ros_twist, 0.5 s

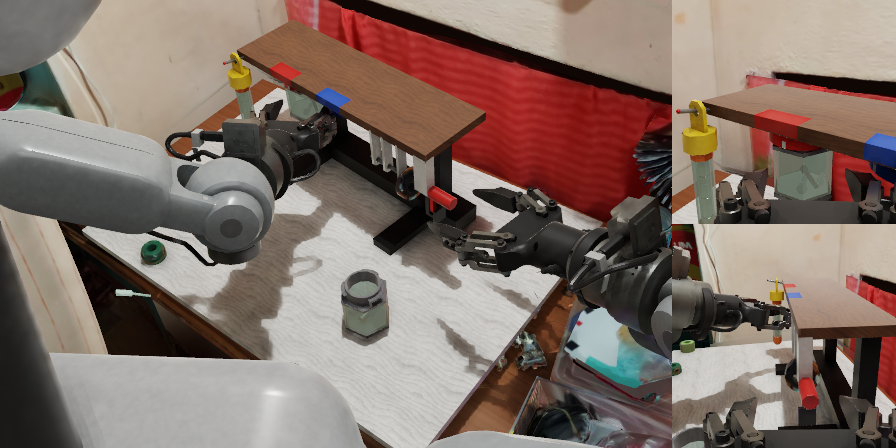R 462 -200 168, 67 70 -26, 72 -69 0, 72. L 671 5 166, 97 -9 -22, -9 -100 0, 69. Camera -123 -199 736, 69 16 -70, 12 -99 -12

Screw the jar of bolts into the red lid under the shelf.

right_twist: {linear: {x: 0.000, y: 0.000, z: 0.000}, angular: {x: 0.00, y: 0.00, z: 0.00}}
right_gripper: {position: 0.073}
left_twist: {linear: {x: -0.020, y: 0.000, z: 0.006}, angular: {x: 0.00, y: 0.00, z: 0.00}}
left_gripper: {position: 0.069}
